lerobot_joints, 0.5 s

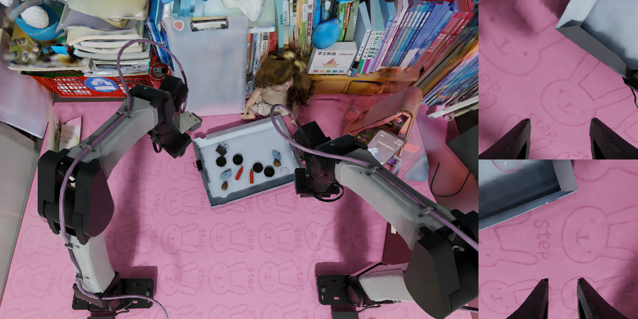R joints 24 93 63 -62 0 26, 244 -200 88, -3 -1 -100, -3 -100 2, 21. L joints -20 121 98 -67 0 20, 381 170 79, 0 0 -100, -65 -76 0, 41. Camera 48 -6 822, 37 -1 -93, -2 -100 0
{"right_j1.pos": 24.3, "right_j2.pos": 93.0, "right_j3.pos": 62.8, "right_j4.pos": -61.8, "right_j5.pos": 0.1, "right_j6.pos": 25.9, "right_grip.pos": 23, "left_j1.pos": -20.2, "left_j2.pos": 121.5, "left_j3.pos": 98.1, "left_j4.pos": -66.7, "left_j5.pos": 0.0, "left_j6.pos": 20.5, "left_grip.pos": 46}

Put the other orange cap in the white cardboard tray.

{"right_j1.pos": 19.2, "right_j2.pos": 86.2, "right_j3.pos": 59.7, "right_j4.pos": -63.5, "right_j5.pos": 0.2, "right_j6.pos": 19.1, "right_grip.pos": 22, "left_j1.pos": -20.2, "left_j2.pos": 121.5, "left_j3.pos": 98.1, "left_j4.pos": -66.7, "left_j5.pos": 0.0, "left_j6.pos": 20.5, "left_grip.pos": 45}
